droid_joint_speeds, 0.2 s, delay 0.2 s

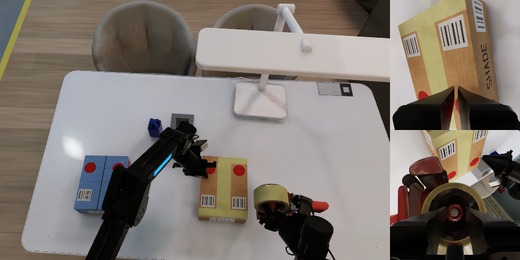R joints -11 76 12 25 -26 21, 299 -232 232, 76 31 -58, 8 83 55, 23. L joints -23 160 129 -53 35 -8, 438 -45 116, -18 -54 -82, 22 79 -57, 0. Camera 67 -26 1104, 49 2 -87, 3 -100 -1

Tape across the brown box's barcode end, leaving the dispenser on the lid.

[0.34, 0.28, 1.09, -1.29, 0.02, 0.89, 1.00, -0.12, -1.16, -2.86, 2.71, 0.07, -1.44, 1.00]
